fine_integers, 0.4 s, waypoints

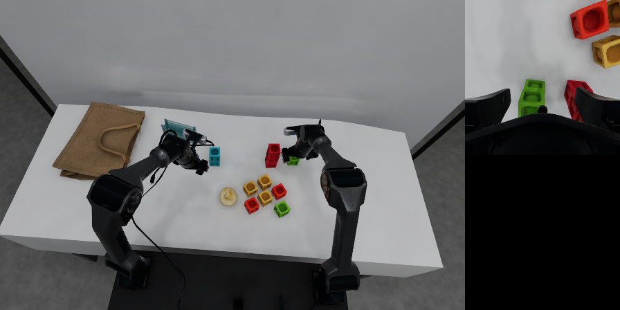R 457 -228 115, 11 3 -99, -23 97 0, 87. L 359 164 175, 24 -9 -97, 36 93 0, 66. Camera -121 2 1101, 50 2 -86, 7 -100 2
45699,-22831,11527,-3496,30064,270,8691,35927,16400,17460,5238,28377,-610,6623

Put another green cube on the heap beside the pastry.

51037,-24645,11539,-2990,30212,181,8808,35929,16402,17468,5239,28375,-608,6725
